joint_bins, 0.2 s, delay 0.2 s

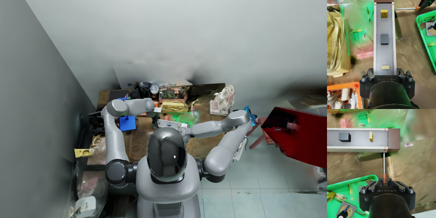R joints 5 52 -89 112 143 13 62, 331 -133 39, 17 -4 -98, -25 -97 -1, 11. L joints 161 77 -71 -63 -55 9 39, 504 34 25, -6 -25 -97, -97 26 0, 65. Camera -193 9 1502, 49 -1 -87, -6 -100 -2

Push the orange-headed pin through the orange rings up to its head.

128 128 128 128 128 127 128 0 128 128 128 128 128 128 128 60
